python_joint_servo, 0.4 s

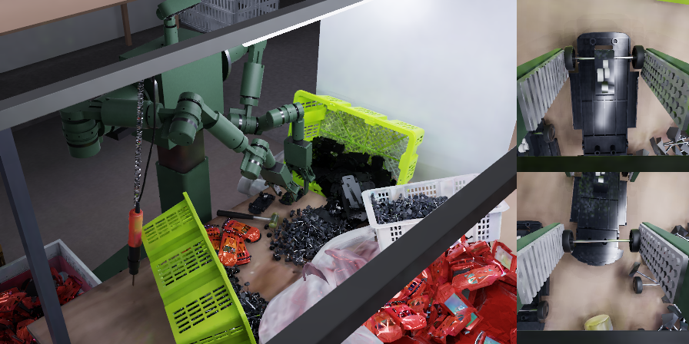R joints 1 113 115 58 11 22 -83, 370 132 62, 0 51 -86, 100 7 4, 58. L joints -101 -120 128 -100 25 129 -120, 365 221 32, -1 9 -100, 100 0 -1, 59. Camera 1213 -1298 1292, -46 68 -56, 83 56 0
right.servo_j([0.017, 1.981, 2.001, 1.006, 0.191, 0.384, -1.444])
right.gripper.move(0.058)
left.servo_j([-1.754, -2.086, 2.229, -1.747, 0.429, 2.245, -2.088])
left.gripper.move(0.059)

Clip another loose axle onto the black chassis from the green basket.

right.servo_j([-0.002, 1.987, 2.023, 0.999, 0.165, 0.365, -1.378])
right.gripper.move(0.048)
left.gripper.move(0.044)
